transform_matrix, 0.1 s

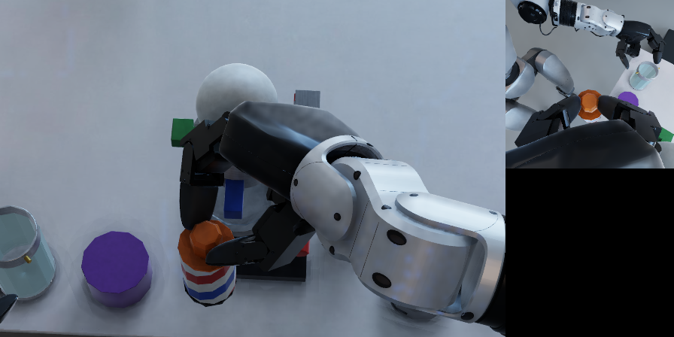R 279 30 233, -35 52 -78, 85 52 -3, 18, tips -13 63 126, -14 90 123, -50 35 57. L 323 233 69, 64 -73 -25, 75 66 -1, 72, tips 13 38 127, 13 121 135, 44 38 56. Camera 4 -1 863, 46 1 -89, 2 -100 0
right matrix: -0.392 0.851 -0.349 0.279 0.673 0.524 0.522 0.030 0.627 -0.030 -0.778 0.233; gripper: 0.018; thumb: -0.013 0.063 0.126; index: -0.014 0.090 0.123; middle: -0.050 0.035 0.057
left matrix: -0.169 0.750 0.640 0.323 0.183 0.661 -0.727 0.233 -0.968 -0.006 -0.249 0.069; gripper: 0.072; thumb: 0.013 0.038 0.127; index: 0.013 0.121 0.135; middle: 0.044 0.038 0.056

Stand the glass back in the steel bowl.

right matrix: -0.391 0.851 -0.350 0.279 0.673 0.524 0.522 0.030 0.628 -0.032 -0.778 0.233; gripper: 0.000
left matrix: -0.170 0.756 0.632 0.336 0.185 0.655 -0.733 0.213 -0.968 -0.007 -0.251 0.062; gripper: 0.078; index: 0.013 0.120 0.135
